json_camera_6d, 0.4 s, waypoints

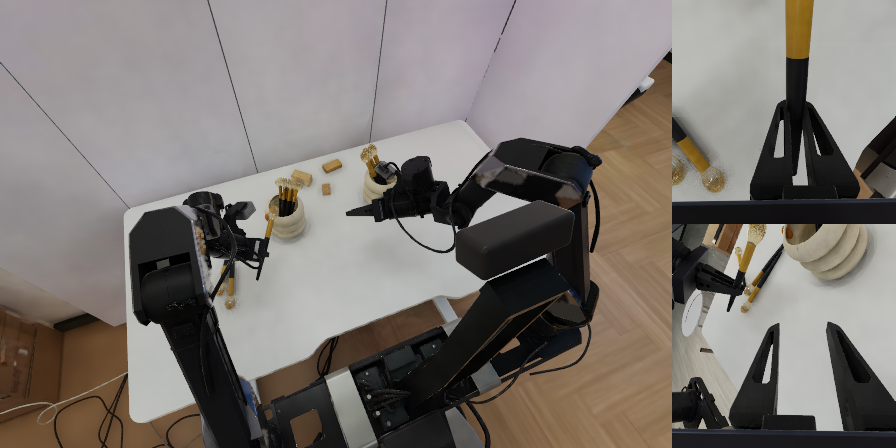R 44 -29 783, -90 11 43, 41 -17 90, 35. L -173 72 781, 43 23 87, 89 2 -45, 12. Camera 802, 0 -55 -83
{"right": {"position": [0.044, -0.029, 0.783], "rotation": [-0.172, -0.979, -0.105, 0.410, -0.168, 0.897], "gripper": 0.035}, "left": {"position": [-0.173, 0.072, 0.781], "rotation": [0.121, -0.974, 0.193, 0.895, 0.023, -0.446], "gripper": 0.012}}

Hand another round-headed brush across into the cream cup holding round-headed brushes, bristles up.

{"right": {"position": [-0.008, -0.016, 0.775], "rotation": [-0.143, -0.987, 0.067, 0.291, 0.023, 0.956], "gripper": 0.036}, "left": {"position": [-0.127, 0.059, 0.772], "rotation": [0.034, -0.988, 0.150, 0.857, -0.048, -0.513], "gripper": 0.000}}
